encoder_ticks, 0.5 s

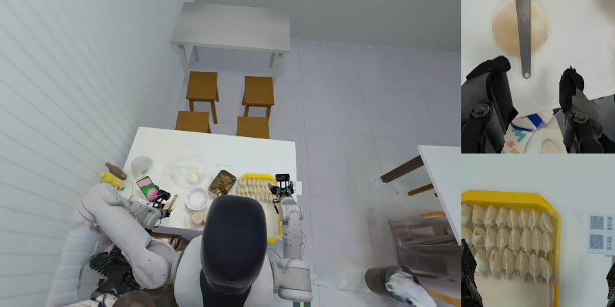R joints -88 -73 92 -126 -74 1 65, 461 -258 217, 81 9 -58, 13 -99 3, 120. L joints -43 -43 107 -122 -24 11 20, 267 385 87, 37 -10 -92, -27 -96 0, 39. Camera 30 -1 1364, 46 3 -89, 10 -99 2
1046,1213,3090,612,1201,2058,2783,120,1562,1562,3268,658,1770,2170,2272,39

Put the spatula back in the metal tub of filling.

1046,1213,3090,612,1201,2058,2783,120,1640,1599,3238,714,1802,2163,2306,40
